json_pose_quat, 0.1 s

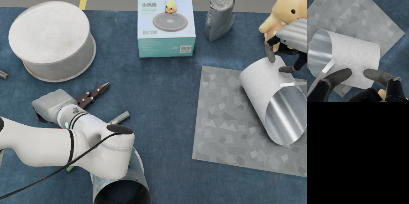R 493 -293 143, -12 17 -98, 82 57 0, 20, tips 11 99 112, 1 121 140, -13 87 93, -29 86 83, -46 85 74. L 376 233 27, -6 -5 -100, 70 71 -8, 27, tips -14 99 118, 1 127 143, 11 88 85, 26 89 73, 44 91 67. Camera 100 2 751, 42 1 -91, 3 -100 0
{"right": {"position": [0.493, -0.293, 0.143], "rotation": [0.093, -0.459, -0.882, -0.047], "gripper": 0.020, "thumb": [0.011, 0.099, 0.112], "index": [0.001, 0.121, 0.140], "middle": [-0.013, 0.087, 0.093], "ring": [-0.029, 0.086, 0.083], "little": [-0.046, 0.085, 0.074]}, "left": {"position": [0.376, 0.233, 0.027], "rotation": [0.018, -0.381, -0.924, 0.035], "gripper": 0.027, "thumb": [-0.014, 0.099, 0.118], "index": [0.001, 0.127, 0.143], "middle": [0.011, 0.088, 0.085], "ring": [0.026, 0.089, 0.073], "little": [0.044, 0.091, 0.067]}}

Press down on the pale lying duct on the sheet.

{"right": {"position": [0.492, -0.293, 0.143]}, "left": {"position": [0.376, 0.234, 0.021], "rotation": [0.016, -0.383, -0.923, 0.034], "gripper": 0.034}}
